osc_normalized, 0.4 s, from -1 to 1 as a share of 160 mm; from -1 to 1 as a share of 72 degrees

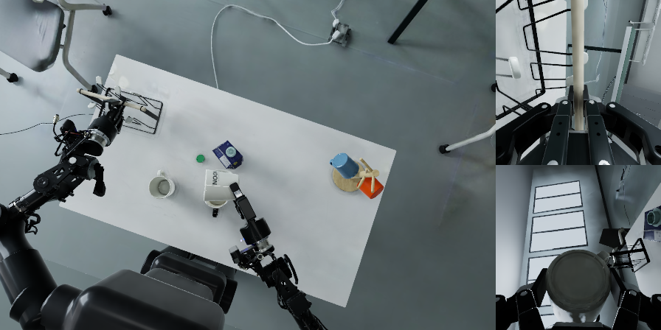R 384 -68 307, 70 72 1, -8 10 -99, 75. L 521 351 184, 81 7 -58, 57 5 82, 13. Camera 397 -110 1208, 6 2 -100, 32 -95 0

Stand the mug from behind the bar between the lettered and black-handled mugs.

[0.000, 0.004, -0.003, 0.002, 0.000, 0.000, -0.37, 0.021, 0.024, -0.117, 0.002, 0.004, 0.026, 1.00]
